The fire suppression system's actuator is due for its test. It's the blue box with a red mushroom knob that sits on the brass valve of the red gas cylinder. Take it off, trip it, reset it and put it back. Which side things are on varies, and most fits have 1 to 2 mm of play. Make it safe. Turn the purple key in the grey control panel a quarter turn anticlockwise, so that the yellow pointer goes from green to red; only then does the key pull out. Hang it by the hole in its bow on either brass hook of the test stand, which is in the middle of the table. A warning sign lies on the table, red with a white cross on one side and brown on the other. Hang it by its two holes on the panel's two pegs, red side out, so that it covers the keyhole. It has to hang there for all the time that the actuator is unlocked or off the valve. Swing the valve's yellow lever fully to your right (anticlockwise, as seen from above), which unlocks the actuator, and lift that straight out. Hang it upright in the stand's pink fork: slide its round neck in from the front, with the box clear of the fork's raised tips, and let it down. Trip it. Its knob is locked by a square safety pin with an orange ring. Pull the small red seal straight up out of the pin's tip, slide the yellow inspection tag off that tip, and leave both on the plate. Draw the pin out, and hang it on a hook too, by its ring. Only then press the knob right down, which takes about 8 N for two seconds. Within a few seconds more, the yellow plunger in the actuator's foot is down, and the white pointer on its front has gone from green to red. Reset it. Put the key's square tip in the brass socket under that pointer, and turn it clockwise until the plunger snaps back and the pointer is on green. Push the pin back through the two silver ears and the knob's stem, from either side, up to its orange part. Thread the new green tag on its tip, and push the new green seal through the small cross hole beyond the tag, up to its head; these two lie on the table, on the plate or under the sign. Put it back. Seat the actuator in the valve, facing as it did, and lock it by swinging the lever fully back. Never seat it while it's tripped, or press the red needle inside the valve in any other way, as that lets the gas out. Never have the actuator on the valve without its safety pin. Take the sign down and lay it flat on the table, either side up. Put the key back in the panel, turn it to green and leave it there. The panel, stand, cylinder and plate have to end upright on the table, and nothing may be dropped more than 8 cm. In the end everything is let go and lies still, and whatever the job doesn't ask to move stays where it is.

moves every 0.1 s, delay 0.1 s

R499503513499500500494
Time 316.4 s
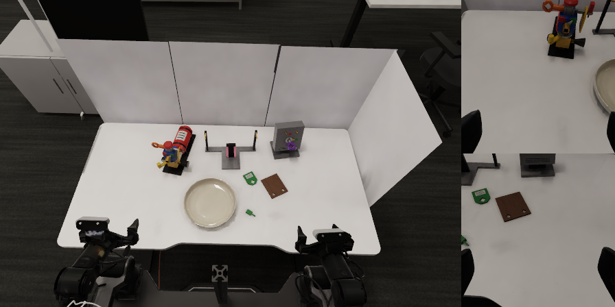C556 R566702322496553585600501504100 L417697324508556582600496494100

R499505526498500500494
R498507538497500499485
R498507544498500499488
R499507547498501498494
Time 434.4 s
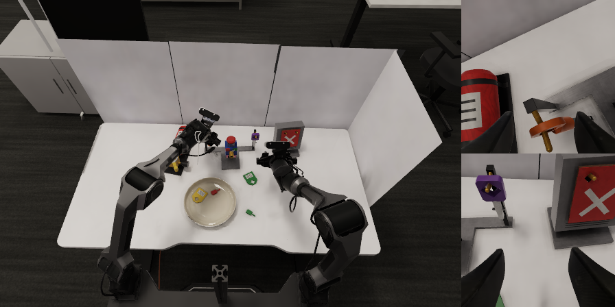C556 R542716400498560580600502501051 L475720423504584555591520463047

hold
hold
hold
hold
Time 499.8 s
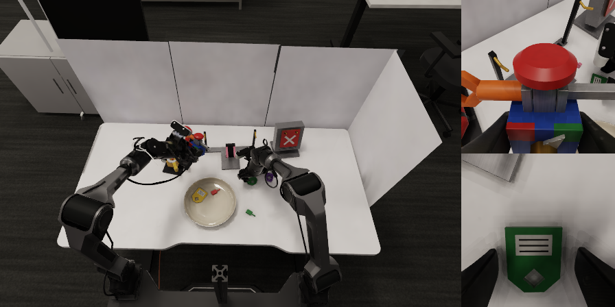C556 R523753393491599515590501544061 L469703395554568549573490433048

R502510497
R502508497
R501506497
R501505497
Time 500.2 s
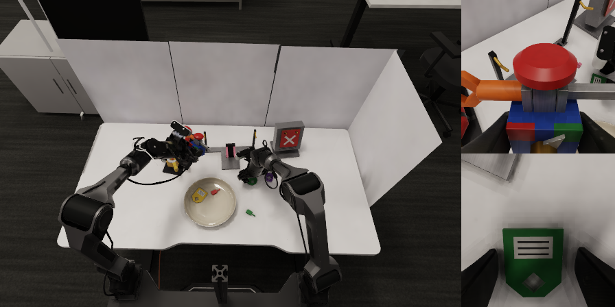C556 R523754393491599515590501544061 L469703395554568549573490433048

R501504497
R501503498
R501503498
R500500500
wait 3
R500500500500500500478
R500500500500500500478
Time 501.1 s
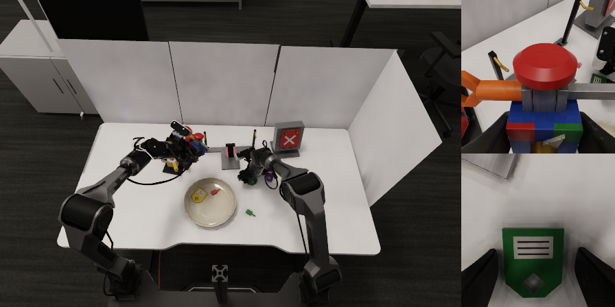C556 R523755393491599515590501544056 L469703395554568549573490433048

R500500500500500500488
R499500499500500500495
R499500499500500500495
R499500499500500500495
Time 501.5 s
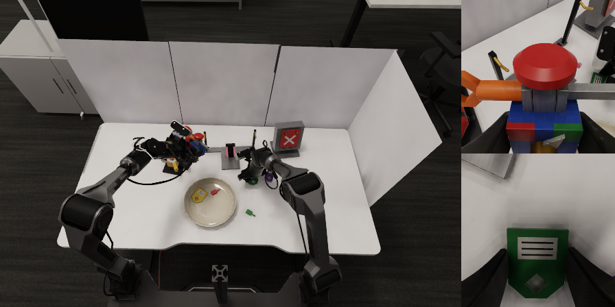C556 R523755393492599515590501544045 L469703395554568549573490433048

R499500499500500500505
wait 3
R499490499 L501500499
R499480499501501501500 L501500498500501499490
R493468498505507506500
R486457497510513511500
R477450496514519518500 L500502498
R470448498517523523500 L500502498
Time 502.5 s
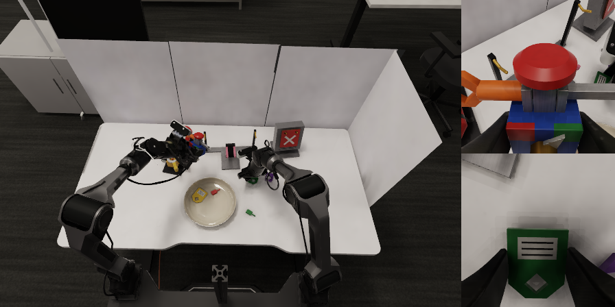C556 R522748392489597520593503536045 L469703395555567549573489433048

R467446499518524528500 L500502498
R468445499519524530500 L500502498
R468444499519522532500 L500502498
R469443498518520534500 L500502499
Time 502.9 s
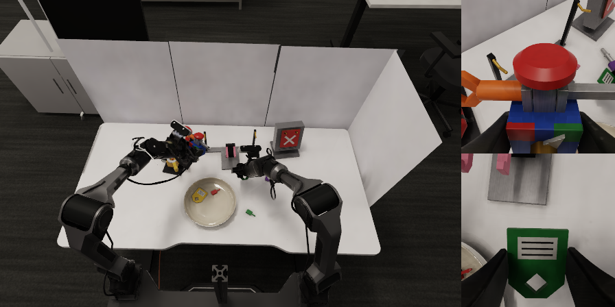C556 R513734390473586543596524513045 L469703395555567549573489432048

R470442498518516535500
R471441498518514537500
R472440497518511538500
R472438496517509540500
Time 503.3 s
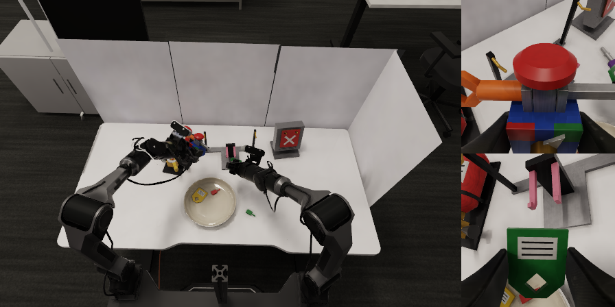C556 R504720389458564564584554501045 L469703395555568549573489432048

R472437494518505539500
R474436494519503539500
R477439494518501537500
R480442495517500536500
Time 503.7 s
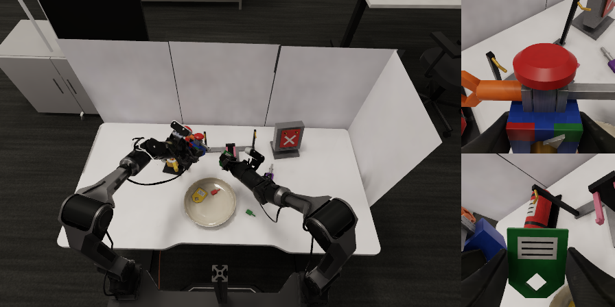C556 R495705387444531576557582509045 L469703395555568549573489432048

R483458500512499525500
R485476505507499514500
R489488507503500506500
R490490507503500503500
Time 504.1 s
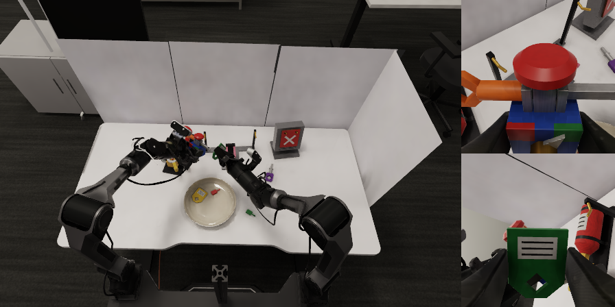C556 R490695388439508579536592518045 L469703395555568549573489432048

R493489505503500502500
R496489504503500502500
R498489503503500502500
R498489502503501502500
